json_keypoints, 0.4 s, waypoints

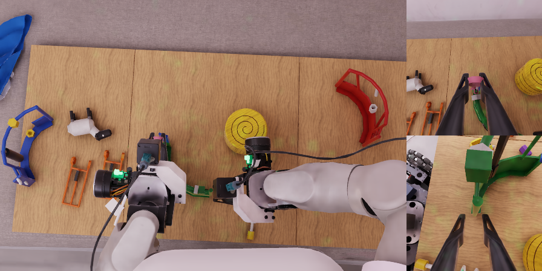R 216 0 83, 0 72 -69, 100 0 0, 19. L 295 93 169, 86 -9 -51, -10 -100 0, 14. Camera 141 26 1058, 18 0 -98, -3 -100 0
{"right": {"points": [215.6, -86.8, 165.6, 196.4, 0.2, 82.8, 235.6, 0.2, 83.0]}, "left": {"points": [192.1, 103.5, 230.0, 293.1, 76.4, 168.7, 296.4, 109.9, 168.6]}}

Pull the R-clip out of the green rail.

{"right": {"points": [216.3, -89.3, 167.6, 196.5, -2.4, 84.8, 237.1, -2.4, 85.0]}, "left": {"points": [191.8, 103.5, 232.1, 293.5, 83.2, 170.8, 295.5, 103.1, 170.8]}}
